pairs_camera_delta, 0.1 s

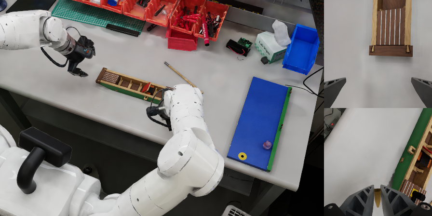R 10 14 1277, -20 11 97, -17 -98 8, 8. L -289 -174 1374, 31 30 90, -30 93 -21, 81. Camera 1181, 0 -51 -86

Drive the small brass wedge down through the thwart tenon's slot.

R: position x=-9 y=-15 z=+2 rotation rx=-0.5 ry=-6.2 rz=+7.1 grip=-8 | L: position x=+0 y=+0 z=+0 rotation rx=-0.1 ry=+0.0 rz=-0.1 grip=-1
